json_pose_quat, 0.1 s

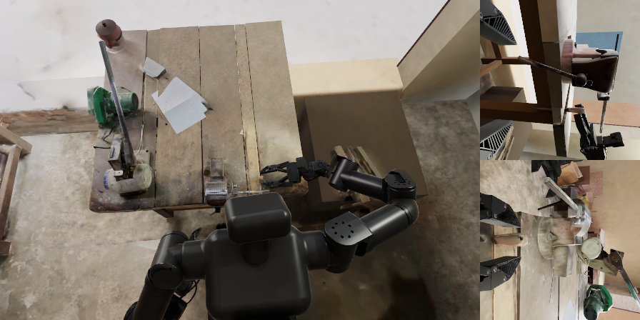R 319 -83 81, 0 94 -34, 100 0 0, 45. L 126 149 -21, 86 -51 -5, -51 -86 0, 103. Camera -18 35 1260, 34 -2 -94, -7 -100 -1
{"right": {"position": [0.319, -0.083, 0.081], "rotation": [0.404, -0.580, -0.579, -0.406], "gripper": 0.045}, "left": {"position": [0.126, 0.149, -0.021], "rotation": [0.184, 0.700, -0.191, 0.663], "gripper": 0.103}}

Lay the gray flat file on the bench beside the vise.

{"right": {"position": [0.317, -0.080, 0.078], "rotation": [0.405, -0.580, -0.580, -0.405], "gripper": 0.000}, "left": {"rotation": [0.183, 0.700, -0.191, 0.663]}}
